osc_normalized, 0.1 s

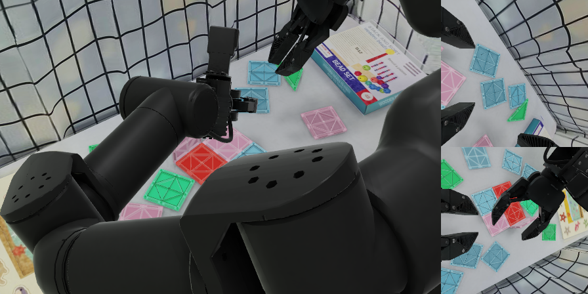R 476 -144 181, 12 54 -84, 97 -25 -2, 29. L 515 -48 102, 55 -48 -69, -67 -74 -3, 87. Camera -108 381 872, 53 -36 -77, -56 -83 0

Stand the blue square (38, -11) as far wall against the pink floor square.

[-0.001, -0.011, 0.006, -0.001, -0.002, -0.007, 0.44, 0.087, -0.026, -0.014, 0.020, 0.030, -0.069, -0.63]
